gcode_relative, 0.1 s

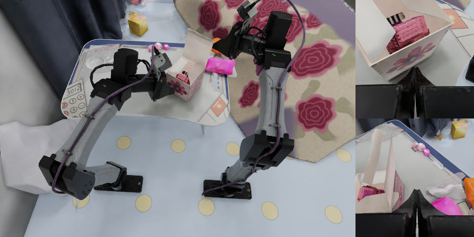R 397 -122 154, 52 84 -15, 83 -54 -17, 0. L 270 20 52, 37 -86 -36, -89 -44 11, 0. Camera -171 -14 638, 49 1 -87, 5 -100 2

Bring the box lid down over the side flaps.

T1 G91 G1 X-8.5 Y11.4 Z-1.8 A0.0 B0.0 C1.9 S0.0
T2 G91 G1 X0.3 Y-0.1 Z-0.2 A0.1 B0.1 C0.2 S0.0
